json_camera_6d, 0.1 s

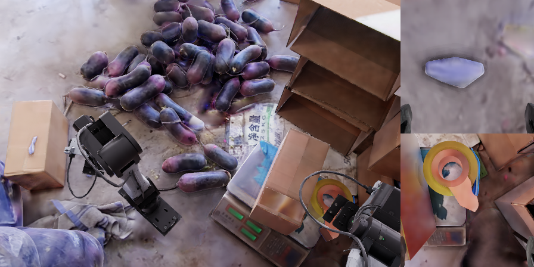R 369 211 843, 24 10 97, 80 54 -26, 97. L -361 94 1226, -32 34 88, 14 -90 40, 95. Camera 1213, 0 -42 -91
{"right": {"position": [0.369, 0.211, 0.843], "rotation": [0.551, -0.833, -0.047, 0.799, 0.543, -0.257], "gripper": 0.097}, "left": {"position": [-0.361, 0.094, 1.226], "rotation": [-0.936, -0.253, -0.246, 0.139, -0.905, 0.403], "gripper": 0.095}}

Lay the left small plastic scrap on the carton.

{"right": {"position": [0.369, 0.211, 0.843], "rotation": [0.550, -0.834, -0.046, 0.800, 0.542, -0.257], "gripper": 0.098}, "left": {"position": [-0.368, 0.097, 1.224], "rotation": [-0.927, -0.243, -0.286, 0.105, -0.900, 0.422], "gripper": 0.096}}
